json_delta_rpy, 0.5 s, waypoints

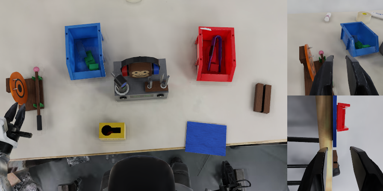R 102 -264 6, 99 13 1, -1 0 100, 28. L 261 333 186, 95 -18 -25, -18 -98 2, 16. Camera 89 -1 922, 26 0 -97, -2 -100 0

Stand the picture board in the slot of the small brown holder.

{"right": {"position": {"x": -6.5, "y": 7.6, "z": -5.1}, "rotation": {"roll": 1.0, "pitch": 0.9, "yaw": 0.5}, "grip": 0.33}, "left": {"position": {"x": -0.1, "y": 0.1, "z": -0.1}, "rotation": {"roll": -0.1, "pitch": -0.1, "yaw": 0.1}, "grip": 0.21}}
